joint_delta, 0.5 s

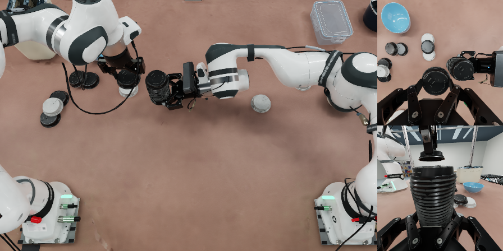R joints -6 95 79 -99 56 186 -151, 408 151 79, -1 97 -26, 100 1 -1, 84. L joints -43 -6 6 -134 -1 129 -34, 396 235 225, 1 -3 -100, -4 -100 3, 75. Camera -97 15 1034, 36 1 -93, 0 -100 -1

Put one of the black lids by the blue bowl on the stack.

R500500500500500500500489 L477585472603503465439460
